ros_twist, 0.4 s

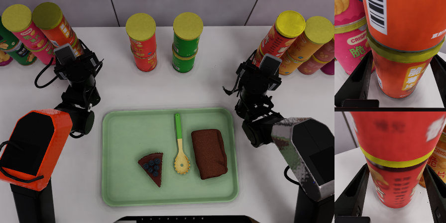R 498 -266 68, 88 -44 -20, -45 -89 -1, 62. L 537 295 68, 88 43 -20, 43 -90 0, 67. Camera 159 18 845, 24 0 -97, -1 -100 0

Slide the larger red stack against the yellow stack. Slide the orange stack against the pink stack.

right_twist: {linear: {x: 0.000, y: 0.000, z: -0.002}, angular: {x: 0.00, y: 0.00, z: 0.00}}
right_gripper: {position: 0.055}
left_twist: {linear: {x: 0.000, y: 0.000, z: 0.000}, angular: {x: 0.00, y: 0.00, z: 0.00}}
left_gripper: {position: 0.060}
